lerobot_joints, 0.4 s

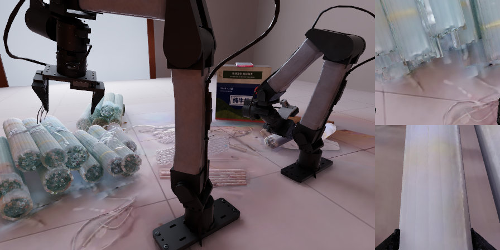R joints 4 79 29 -44 50 96, 163 -338 43, -1 -77 -64, -100 0 1, 49. L joints 35 90 98 -80 2 46, 271 408 241, 27 15 -95, -17 -96 -20, 93. Camera -311 456 383, 78 -52 -34, -55 -83 0
{"right_j1.pos": 4.2, "right_j2.pos": 79.0, "right_j3.pos": 28.5, "right_j4.pos": -44.3, "right_j5.pos": 49.8, "right_j6.pos": 95.7, "right_grip.pos": 52, "left_j1.pos": 35.3, "left_j2.pos": 89.9, "left_j3.pos": 97.8, "left_j4.pos": -79.6, "left_j5.pos": 2.3, "left_j6.pos": 46.2, "left_grip.pos": 99}

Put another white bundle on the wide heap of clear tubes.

{"right_j1.pos": 3.7, "right_j2.pos": 77.7, "right_j3.pos": 27.5, "right_j4.pos": -44.7, "right_j5.pos": 49.3, "right_j6.pos": 95.6, "right_grip.pos": 7, "left_j1.pos": 35.3, "left_j2.pos": 89.9, "left_j3.pos": 97.8, "left_j4.pos": -79.6, "left_j5.pos": 2.3, "left_j6.pos": 46.2, "left_grip.pos": 100}
